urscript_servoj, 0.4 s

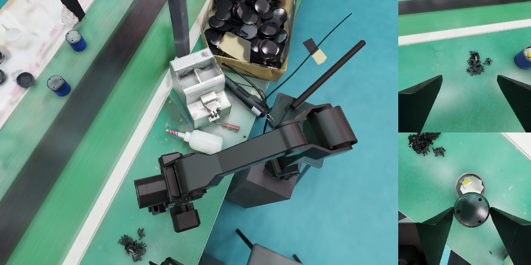R joints 41 89 60 -48 0 0, 238 -24 78, 18 16 -97, 65 -76 0, 54. L joints -10 35 23 -35 1 0, 218 190 97, 67 -13 -73, -18 -98 1, 84. Camera 151 1 783, 14 -29 -95, -91 -42 0
servoj([0.7095, 1.5482, 1.0530, -0.8362, -0.0040, 0.0030]) # right
rq_move(94) # right
servoj([-0.1700, 0.6194, 0.4083, -0.6045, 0.0187, 0.0045]) # left
rq_move(7) # left

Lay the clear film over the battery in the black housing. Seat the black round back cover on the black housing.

servoj([0.7100, 1.6954, 1.1530, -0.7817, -0.0059, -0.0006]) # right
rq_move(108) # right
rq_move(1) # left
